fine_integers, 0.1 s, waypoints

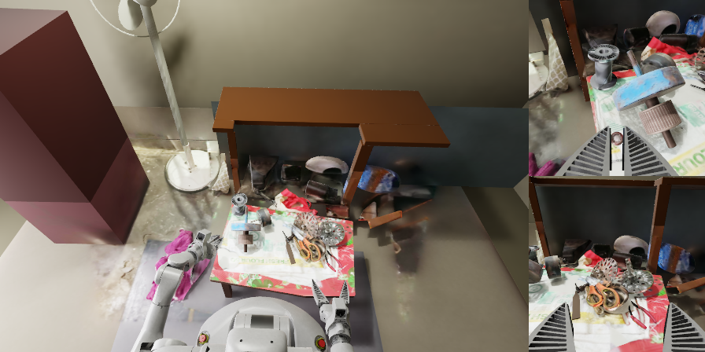R 339 -266 214, 93 -2 -37, -1 -100 2, 119. L 566 223 136, 71 -31 -63, -40 -92 0, 15. Camera -87 -20 1337, 66 3 -75, 4 -100 0
33918,-26600,21399,25869,-13,17466,11887,56573,22279,13602,26340,-5458,12564,1484

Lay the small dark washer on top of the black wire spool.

33918,-26600,21399,25869,-13,17466,11887,62909,21587,17070,26256,-5421,12782,0
